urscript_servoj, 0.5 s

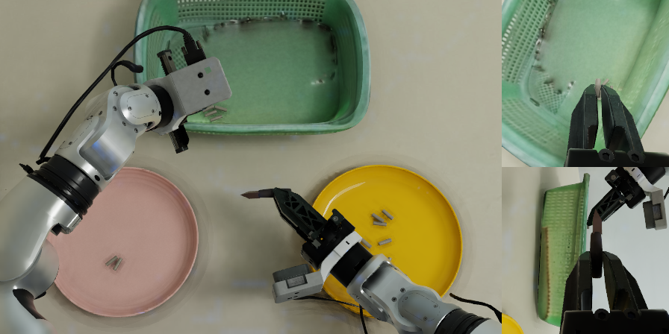R joints -44 -62 85 -9 -23 3 -31, 305 -29 99, 63 78 -5, 6 2 100, 11. L joints -73 40 -68 32 -40 29 -33, 431 76 96, 52 -46 -72, -83 -46 -31, 6. Camera 81 -18 927, 30 3 -95, 11 -99 0
servoj([-0.7719, -1.0870, 1.4880, -0.1587, -0.4099, 0.0494, -0.5475]) # right
rq_move(222) # right
servoj([-1.2827, 0.6895, -1.1844, 0.5570, -0.6930, 0.5038, -0.5803]) # left
rq_move(237) # left

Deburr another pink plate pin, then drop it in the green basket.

rq_move(255) # right
servoj([-1.2935, 0.6967, -1.1749, 0.5863, -0.7074, 0.5011, -0.5923]) # left
rq_move(210) # left
